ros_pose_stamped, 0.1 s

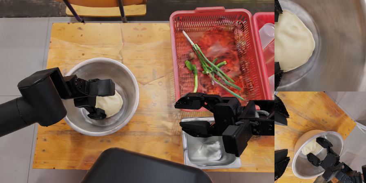R 271 -101 203, 13 76 -63, 80 29 52, 47. L 358 148 9, 6 -34 -94, -100 -5 -4, 69. Camera 142 6 852, 29 2 -96, 1 -100 -2
right_pose: {position: {x: 0.2710, y: -0.1007, z: 0.2028}, orientation: {x: -0.435, y: -0.792, z: -0.404, w: 0.142}}
right_gripper: {position: 0.0468}
left_pose: {position: {x: 0.3575, y: 0.1482, z: 0.0090}, orientation: {x: 0.710, y: -0.682, z: 0.140, w: 0.103}}
left_gripper: {position: 0.0690}

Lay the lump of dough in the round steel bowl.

right_pose: {position: {x: 0.2709, y: -0.1006, z: 0.2028}, orientation: {x: -0.435, y: -0.792, z: -0.404, w: 0.142}}
right_gripper: {position: 0.0474}
left_pose: {position: {x: 0.3575, y: 0.1482, z: 0.0089}, orientation: {x: 0.710, y: -0.682, z: 0.141, w: 0.103}}
left_gripper: {position: 0.0353}
